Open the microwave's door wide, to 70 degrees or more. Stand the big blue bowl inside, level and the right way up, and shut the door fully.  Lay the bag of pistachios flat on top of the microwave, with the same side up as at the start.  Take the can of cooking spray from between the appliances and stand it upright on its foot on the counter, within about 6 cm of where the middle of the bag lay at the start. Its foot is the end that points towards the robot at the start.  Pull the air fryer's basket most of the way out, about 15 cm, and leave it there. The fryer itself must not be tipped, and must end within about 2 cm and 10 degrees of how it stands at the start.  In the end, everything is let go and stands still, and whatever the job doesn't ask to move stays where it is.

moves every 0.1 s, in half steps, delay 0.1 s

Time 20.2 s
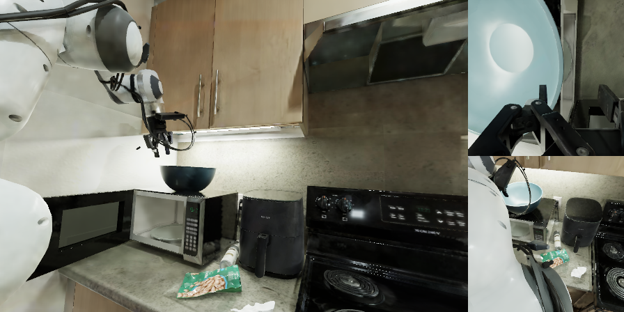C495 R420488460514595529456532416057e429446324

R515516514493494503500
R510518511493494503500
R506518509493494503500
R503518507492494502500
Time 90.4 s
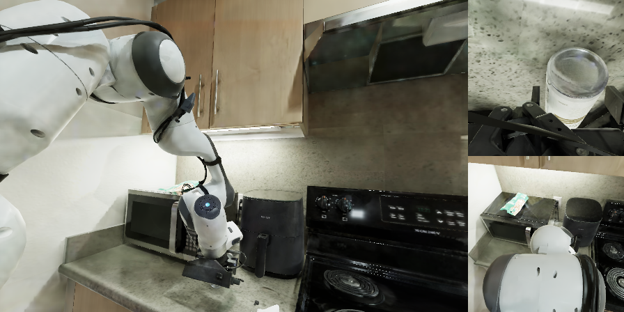C495 R490594426507578562403492521070e449456336

R503506507
R503504507
R503504507
R501504506
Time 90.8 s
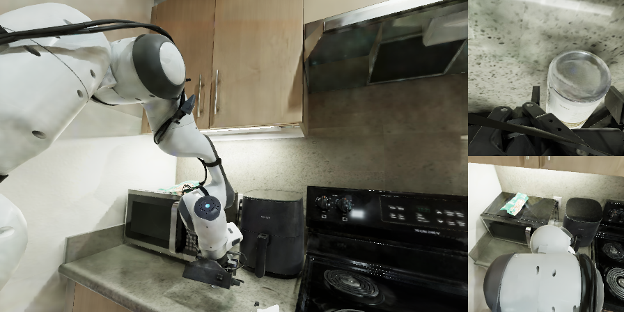C495 R491595427507579561403492521070e448457337

R501504503
hold
hold
hold
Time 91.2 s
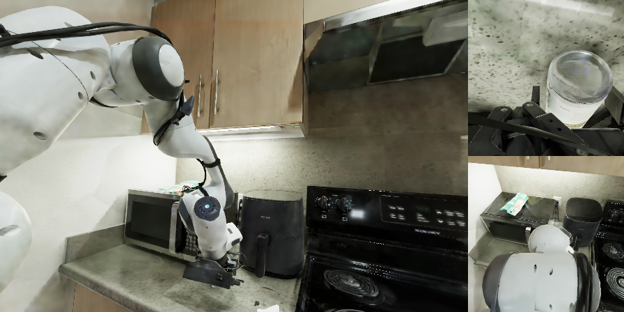C495 R491595427507579561402493521070e448458337

hold
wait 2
R500498500500500500460
R500498500500500500460
R500498500500500500460
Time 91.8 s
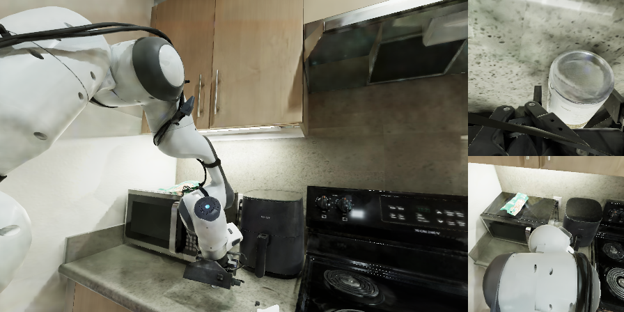C495 R491595427507579561402493521062e448458338

R498498499500500500460
R498498499500500500460
R498498499500500500460
R498498499500500500460
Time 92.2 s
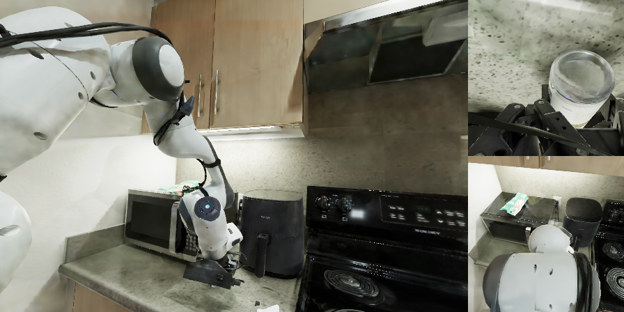C495 R491595427507579561402493521053e448458338

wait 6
R495490485500496500490
R490480470500490500490
R487476446500478500490
R484474428500470500490
R483474411501460503490
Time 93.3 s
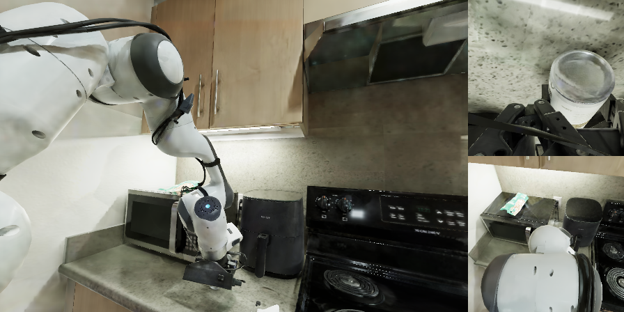C495 R490595424505579561401494516053e448456336

R483474404502454504490
R484474424502464504490
R485476431502468504490
R482480439503468502490
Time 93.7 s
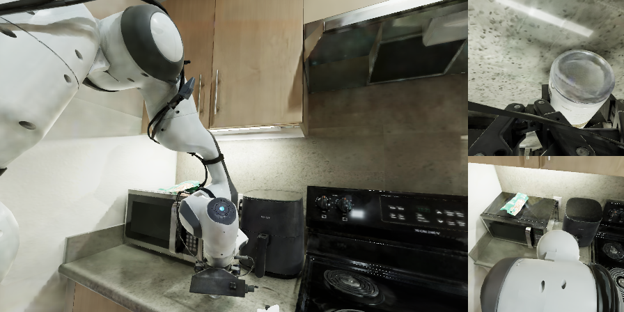C495 R489595413494580560400494497053e450452329

R482482443502468504490
R487484454502476504490
R490486460502480504490
R491486466502480501490
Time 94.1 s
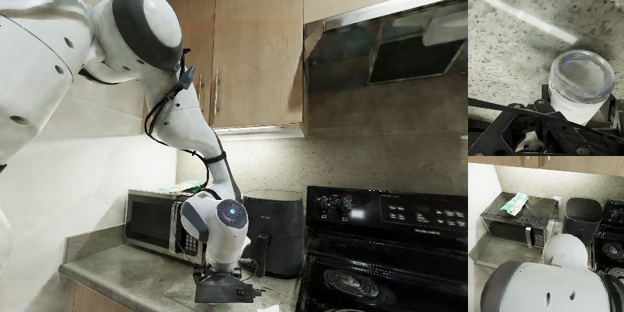C495 R488595406485579559401494484053e451450325

R492488469502482501490
R493488470501482503490
R496486476501488503490
R497490479501490503490
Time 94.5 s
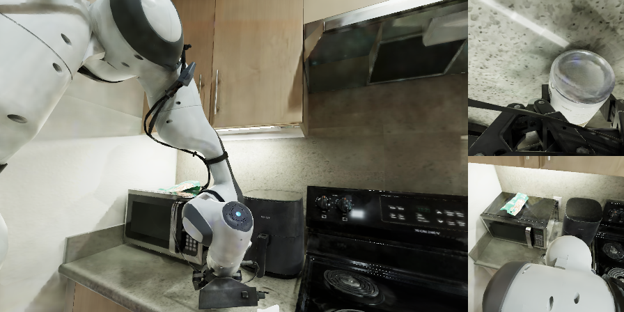C495 R487595403481579558403494477053e451449324

R496496483501492503490
R496502483501492503490
R495502485501494503490
R497502486
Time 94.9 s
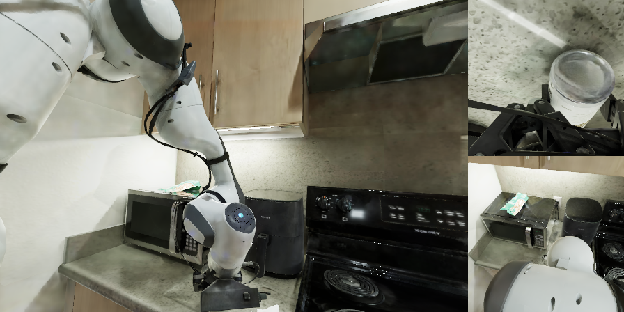C495 R487595402480579558403494475053e452449324

R497502486
R497502486
R497502486
R499502487
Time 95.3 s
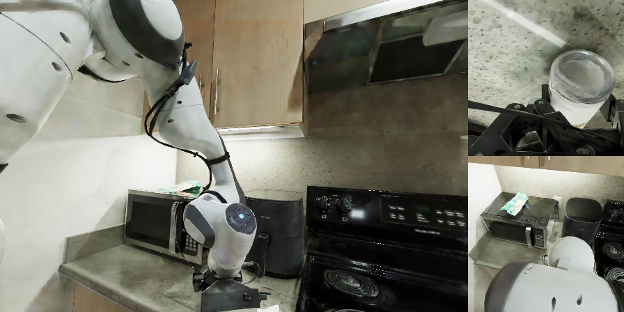C495 R487595402480579558404494474053e452449324

R499502487
R499502490
R498502492
R499502494
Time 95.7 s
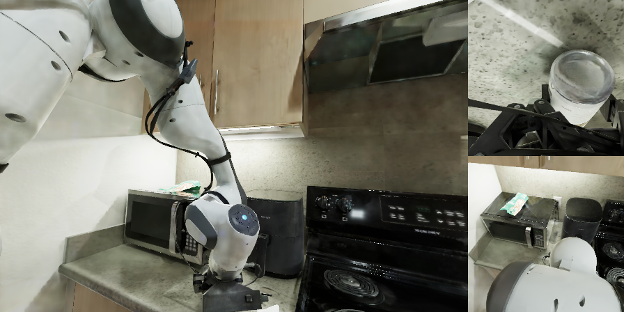C495 R487595401478578558404494472053e453449323

hold
hold
hold
hold
R500502500499500502524
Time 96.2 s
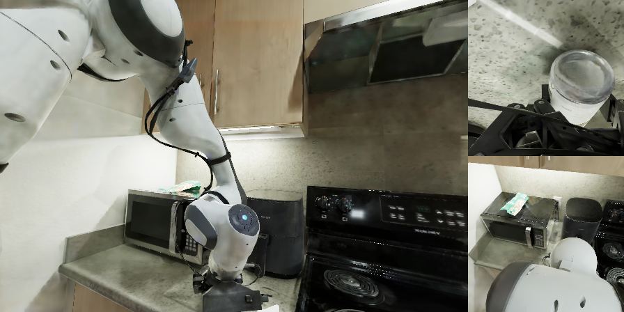C495 R487595400478578558404493472053e453449323

R500502500500500500524
R500500500500500500524
R501498506500502500517
R505494510501502498508
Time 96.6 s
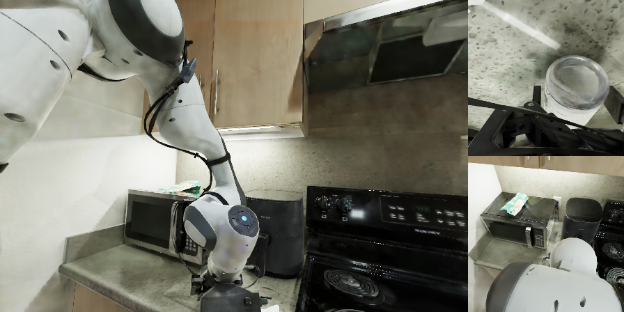C495 R486596399477579557404492472072e453449323

R505494510
R505494510
R505494510
R504496509
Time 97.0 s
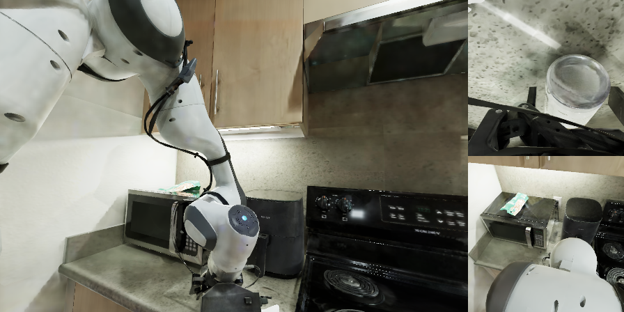C495 R486596399477579557404493472077e453449323

R501498506
hold
hold
R498498506492500495500
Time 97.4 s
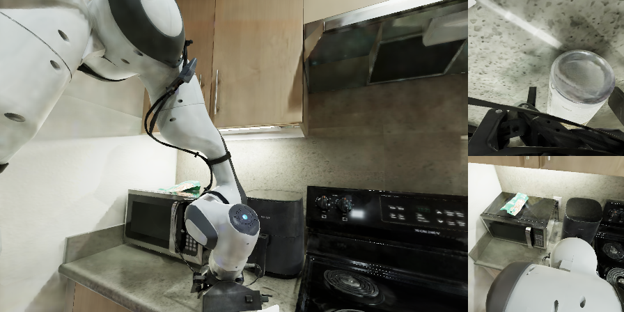C495 R487596400478579557404493472077e452449323

R495496511482500491500
R491490518471498486500
R487486525462496481500
R487484527459496479500
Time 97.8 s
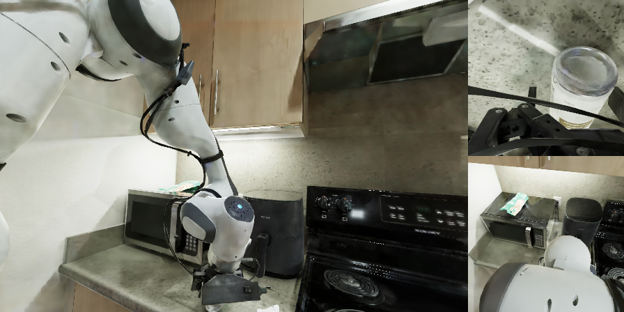C495 R487595401482585549404495474077e450449324

R487486527456496479500
R489494524455498481500
R495502518452500482500
R499512516450500482500
